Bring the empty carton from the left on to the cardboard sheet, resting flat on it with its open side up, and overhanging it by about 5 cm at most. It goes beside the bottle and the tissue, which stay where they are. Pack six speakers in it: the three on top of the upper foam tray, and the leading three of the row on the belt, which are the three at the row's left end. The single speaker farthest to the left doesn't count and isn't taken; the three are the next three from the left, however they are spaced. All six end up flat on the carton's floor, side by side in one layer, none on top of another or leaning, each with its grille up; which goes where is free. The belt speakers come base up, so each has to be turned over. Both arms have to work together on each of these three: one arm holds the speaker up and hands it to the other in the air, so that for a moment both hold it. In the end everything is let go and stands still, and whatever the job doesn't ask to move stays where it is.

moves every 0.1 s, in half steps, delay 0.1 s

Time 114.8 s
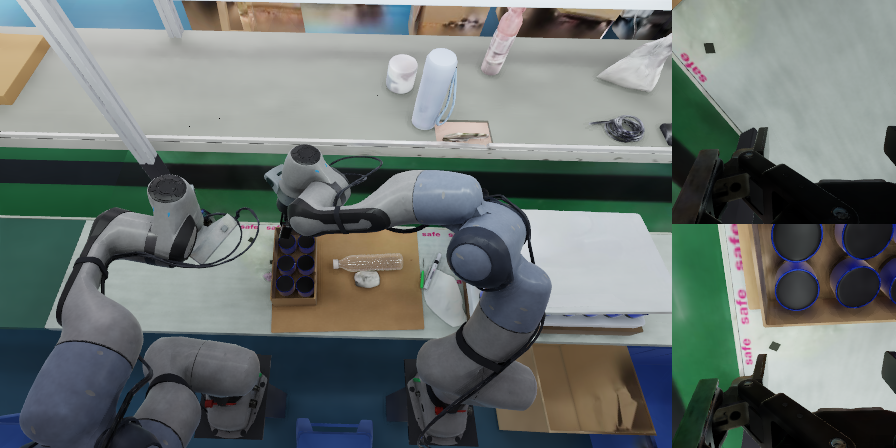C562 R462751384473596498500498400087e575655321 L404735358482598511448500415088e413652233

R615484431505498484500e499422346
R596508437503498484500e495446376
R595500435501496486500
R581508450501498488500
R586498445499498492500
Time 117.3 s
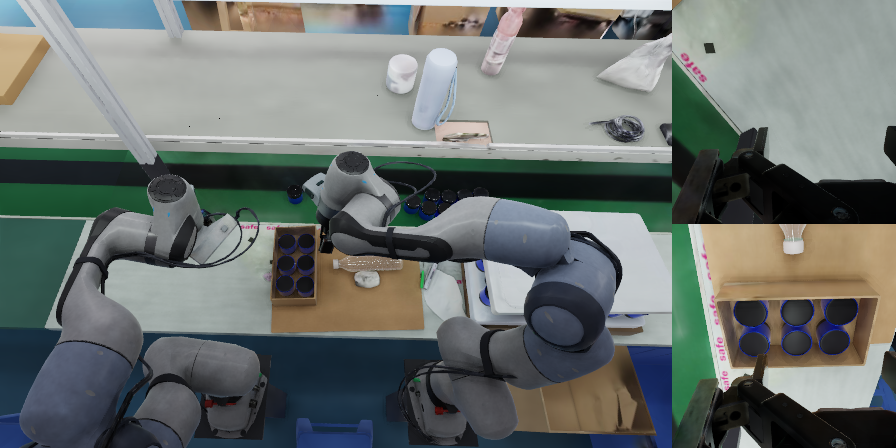C562 R491738366479598499501500400087e597644295 L404735358482598511448500415088e413652233

hold
hold
hold
hold
hold
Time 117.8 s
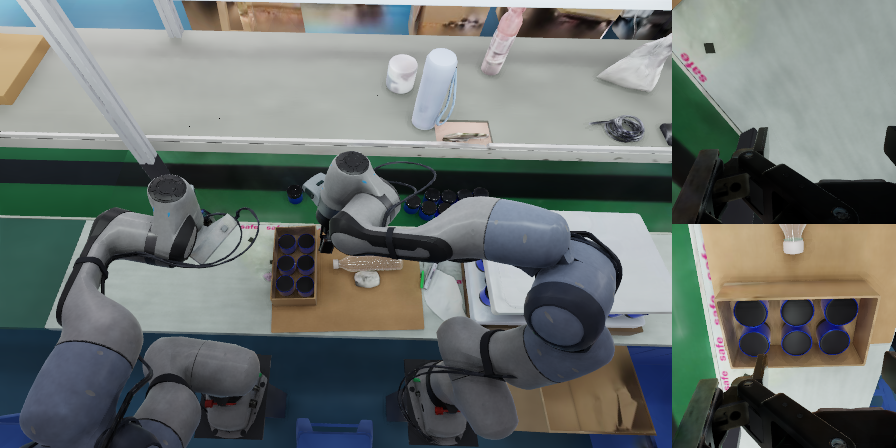C562 R491738366479598499501500400087e597644295 L404735358482598511448500415088e413652233

done
